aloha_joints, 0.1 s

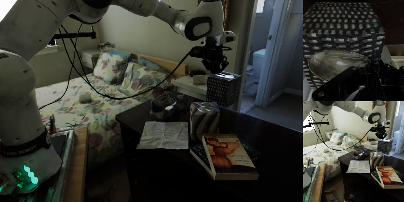R joints 36 48 -28 -75 31 132 -26, 773 241 209, 24 14 -96, -47 88 1, 10. Camera 267 -551 525, 20 88 -44, 97 -25 -6
[0.633, 0.837, -0.491, -1.308, 0.543, 2.309, -0.459, 0.11]

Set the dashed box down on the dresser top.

[0.594, 0.906, -0.454, -1.272, 0.591, 2.352, -0.447, 0.00]
